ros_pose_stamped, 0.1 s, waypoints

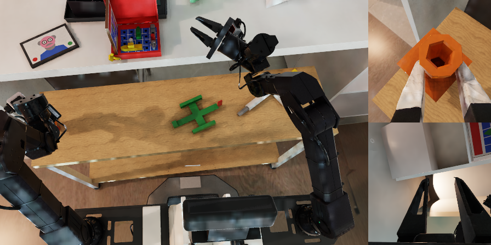R 515 -14 158, 52 82 25, -21 40 -89, 31. L 368 510 -55, 56 58 -60, 70 -71 -3, 32. Camera 6 55 705, 38 -3 -93, -6 -100 0
right_pose: {position: {x: 0.5153, y: -0.0145, z: 0.1585}, orientation: {x: -0.543, y: 0.286, z: -0.062, w: 0.787}}
right_gripper: {position: 0.0314}
left_pose: {position: {x: 0.3676, y: 0.5097, z: -0.0550}, orientation: {x: -0.830, y: -0.332, z: -0.410, w: 0.183}}
left_gripper: {position: 0.0320}

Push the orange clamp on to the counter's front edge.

right_pose: {position: {x: 0.5147, y: -0.0137, z: 0.1588}, orientation: {x: -0.544, y: 0.287, z: -0.065, w: 0.785}}
right_gripper: {position: 0.0321}
left_pose: {position: {x: 0.3683, y: 0.5106, z: -0.0420}, orientation: {x: -0.828, y: -0.332, z: -0.413, w: 0.184}}
left_gripper: {position: 0.0000}
